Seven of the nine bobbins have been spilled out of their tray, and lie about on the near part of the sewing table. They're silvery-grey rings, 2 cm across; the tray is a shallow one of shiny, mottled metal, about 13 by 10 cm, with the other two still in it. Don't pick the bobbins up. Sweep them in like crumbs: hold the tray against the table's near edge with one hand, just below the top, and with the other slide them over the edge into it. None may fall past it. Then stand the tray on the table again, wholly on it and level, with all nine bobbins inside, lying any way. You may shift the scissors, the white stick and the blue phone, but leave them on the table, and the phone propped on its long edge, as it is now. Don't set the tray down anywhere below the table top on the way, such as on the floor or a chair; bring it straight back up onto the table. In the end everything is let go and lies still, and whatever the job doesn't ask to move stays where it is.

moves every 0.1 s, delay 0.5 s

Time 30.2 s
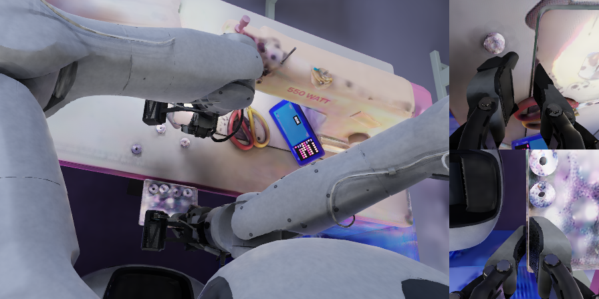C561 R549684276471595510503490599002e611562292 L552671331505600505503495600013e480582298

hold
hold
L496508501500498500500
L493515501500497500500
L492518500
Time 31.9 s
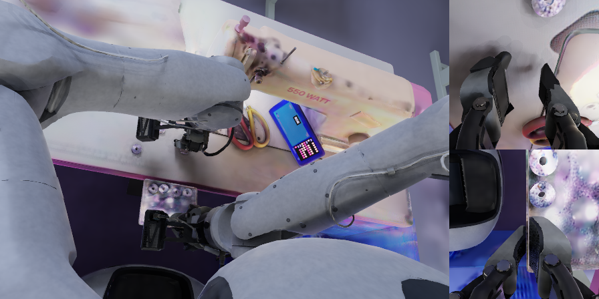C561 R548684276471595510503490599002e611562292 L551679325505600506500494600026e478586296

L498502476499501500519
L497501483500500500532
L498502484500500500523
L498498491500500501521
L498494497500500501511
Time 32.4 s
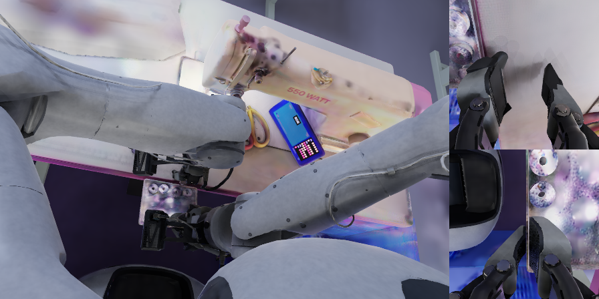C561 R548684276471595510503490599002e611562292 L551679306505600505500495600036e474589293

L493486510500499500489e495484504
L488480521500498500485e490478504
L478482537500498500473
L474486546500497500481
L472490555501495501478
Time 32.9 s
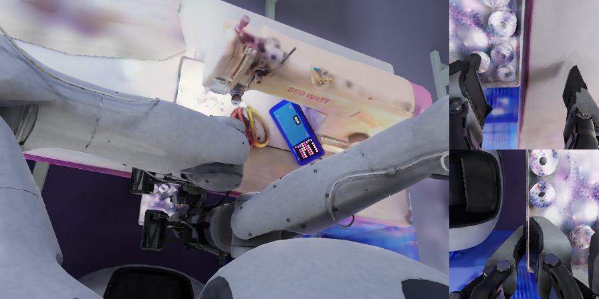C561 R548684276471595510503490599002e611562292 L551679300505600505501495600072e472590292

L475492555500496500486
L482496555500497500490
L489498554
L497499539e513506505
L499499527e510507503
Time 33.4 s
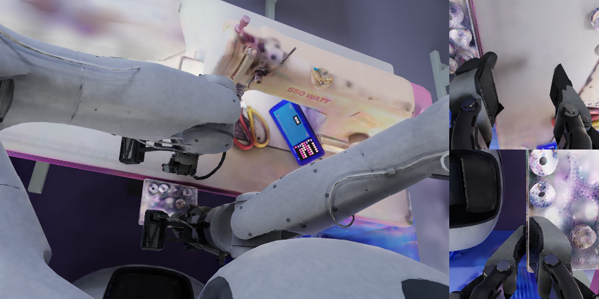C561 R548684276471595510503490599002e611562292 L543672315505600505499495600043e468583292

L500501513
L500500505
hold
hold
L497507502500499500500
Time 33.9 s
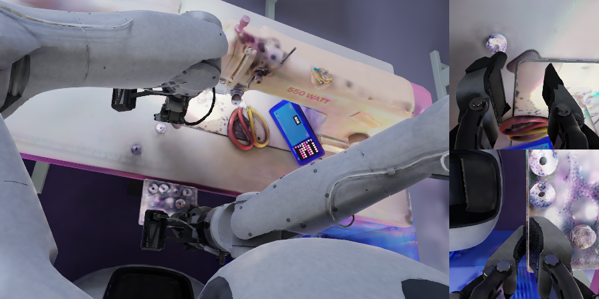C561 R548684276471595510503490599002e611562292 L537671339504600505497495600031e470581294

L495514502
L494518500
L495517498
L496512497
L498508497
L499504491
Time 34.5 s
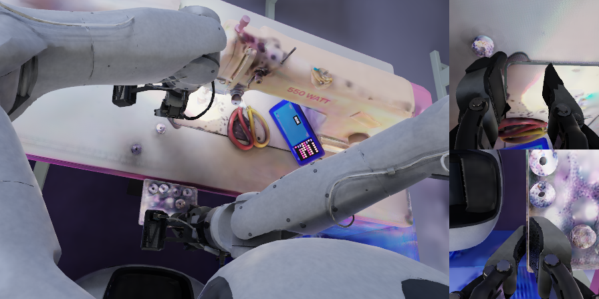C561 R548684276471595510503490599002e611562292 L537673341505600506496495600031e472582294

L500502485
L500501474
L500501468
Re496497499 L501501465e485509488
Re495497499 L501501465e486510488
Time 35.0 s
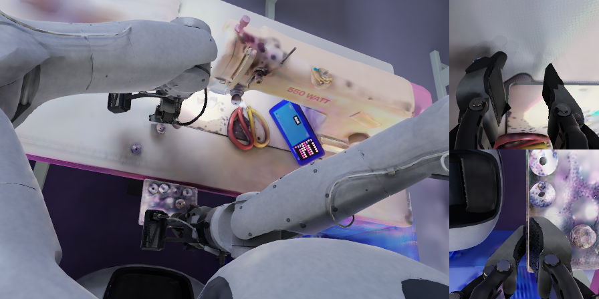C561 R548684276471595510503490599002e610562292 L536679339505600506495495600031e471585293

L502500465
L502500465
L501501465
L501501464
L500501470499499500518
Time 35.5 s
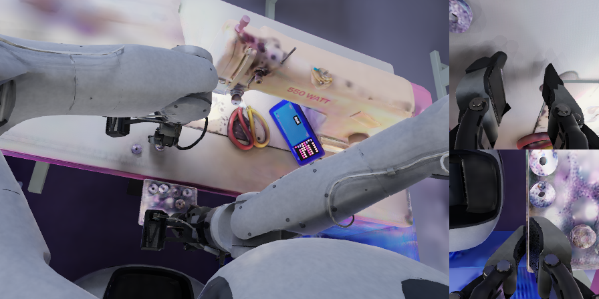C561 R548684276471595510503490599002e610562292 L536679326504600506496494600031e467587290

L500502476499500500518
L499502481500500500532
L499502483500500500522
L498498490500500501521
L497494496500500501511
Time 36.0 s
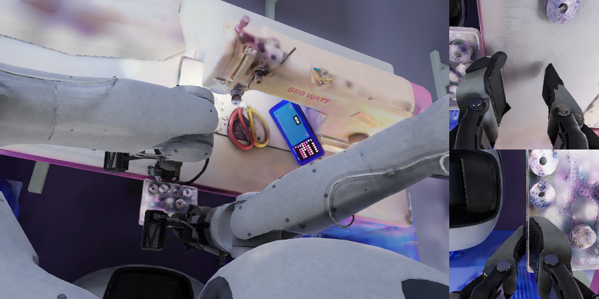C561 R548684276471595510503490599002e610561292 L538679309505600506495495600033e462589286

R491500500 L494487509500500500490
R483500499 L490481519500499500486e494482503
R473499499 L482483534500498500475e492480502
R469499499 L476488543500499500482
R467499499 L473492546500498501479
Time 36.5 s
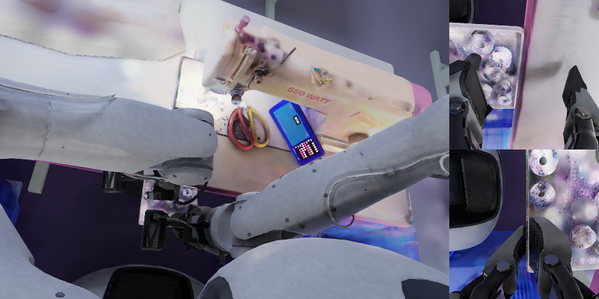C561 R548684276471595510503490599002e609561292 L538679301505600506495495600072e460590285

R468500499 L475494544500498500487
R474500500 L482496532500498500488
R479500501e493510498 L486496522500497500494
R489500500e498507500 L494497510
R495499499 L497498504
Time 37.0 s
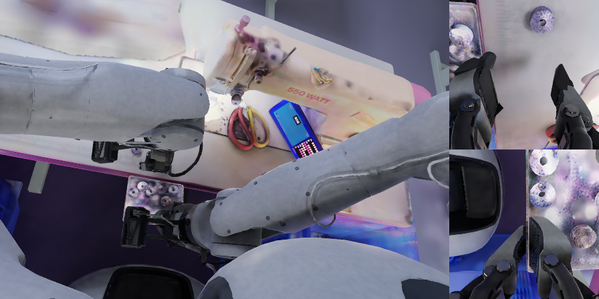C561 R539684277471595511503490599002e604563291 L531673314505600505496495600045e457583285

hold
R499499499
R499499499
R499499499
hold
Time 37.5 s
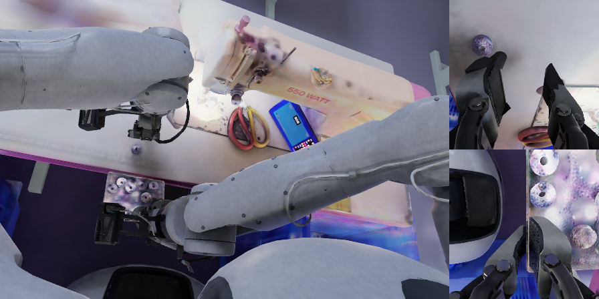C561 R530684278471595511503490599002e599566290 L525671326504600506494495600031e457581286

hold
hold
hold
L499508500500503500500
L499515500500506500500
L496520499500505501500
